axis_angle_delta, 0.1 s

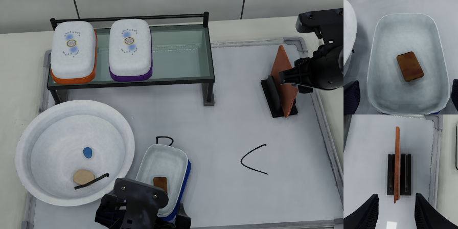R 414 -241 162, 50 7 -86, 12 -99 -1, 35. L 234 38 67, 73 -18 -66, -30 -95 -7, 92. Camera 2 7 729, 52 -2 -85, -5 -100 -1

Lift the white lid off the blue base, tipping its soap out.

right position: 0.0 0.0 0.0; gripper: 3.6
left position: 1.1 -0.4 -1.5; rotation: 0.98 -0.03 0.20 1.1; gripper: 9.1
